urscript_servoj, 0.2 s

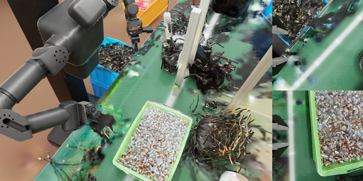R joints -30 -90 78 -145 -104 1 -55, 258 -269 133, 43 0 -90, -9 -99 -5, 29. L joints -46 118 -104 -136 129 10 35, 85 427 99, 0 0 -100, 62 -78 0, 52. Camera 592 -646 1133, -25 55 -79, 91 42 0
servoj([-0.5192, -1.5748, 1.3531, -2.5341, -1.8065, 0.0250, -0.9681]) # right
rq_move(185) # right
servoj([-0.7955, 2.0641, -1.8143, -2.3754, 2.2592, 0.1795, 0.6086]) # left
rq_move(131) # left

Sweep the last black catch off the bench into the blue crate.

rq_move(186) # right
servoj([-0.7982, 2.0679, -1.8015, -2.3791, 2.2676, 0.1881, 0.6156]) # left
rq_move(127) # left
